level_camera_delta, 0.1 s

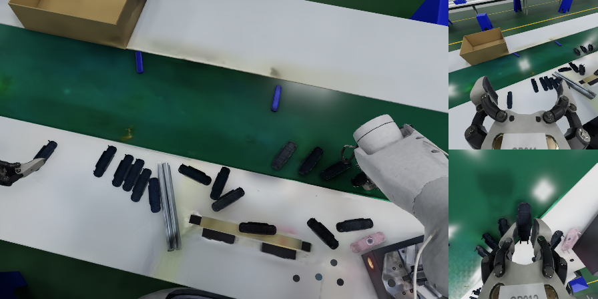R 351 925 314, 23 97 11, 42 0 -91, 27. L -397 726 321, 57 26 78, 81 1 -59, 126. Camera 975, 0 92 38, 100 0 0

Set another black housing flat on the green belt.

R520515514500492500485
